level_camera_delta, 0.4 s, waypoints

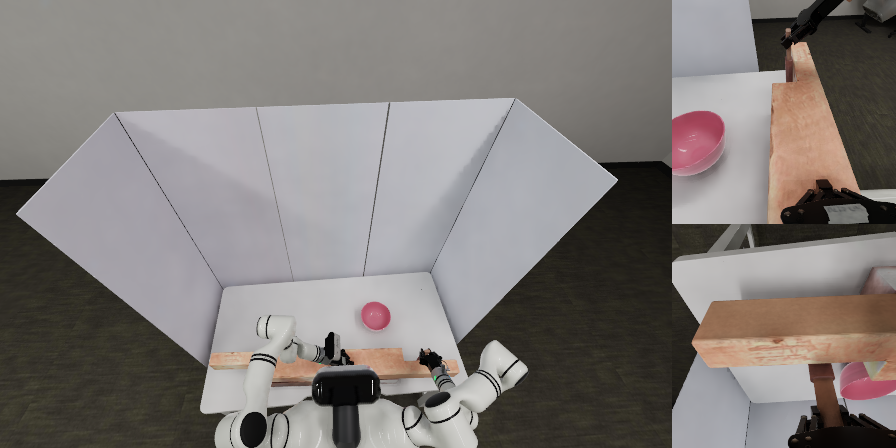R 380 1217 365, -2 66 75, -100 0 -3, 24. L 70 1264 334, 71 70 2, 3 0 -100, 0. Camera 1421, 0 75 66, 100 -1 0

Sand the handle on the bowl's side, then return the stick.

R530500499499500499476 L497502500500500501500
